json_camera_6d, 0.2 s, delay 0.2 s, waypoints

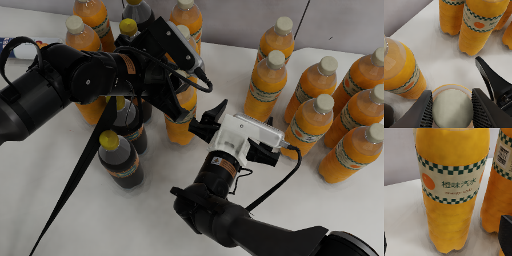R 100 -23 776, 39 -65 65, 91 38 -17, 83. L -24 -83 683, 54 -7 84, 59 75 -31, 30. Camera 865, 0 -36 -93
{"right": {"position": [0.100, -0.023, 0.776], "rotation": [0.137, -0.653, -0.745, 0.909, 0.382, -0.167], "gripper": 0.083}, "left": {"position": [-0.024, -0.083, 0.683], "rotation": [0.603, -0.662, -0.446, 0.588, 0.746, -0.313], "gripper": 0.030}}

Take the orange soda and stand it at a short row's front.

{"right": {"position": [0.102, -0.026, 0.773], "rotation": [0.141, -0.641, -0.754, 0.905, 0.393, -0.165], "gripper": 0.083}, "left": {"position": [-0.027, -0.088, 0.687], "rotation": [0.609, -0.651, -0.453, 0.586, 0.754, -0.296], "gripper": 0.016}}
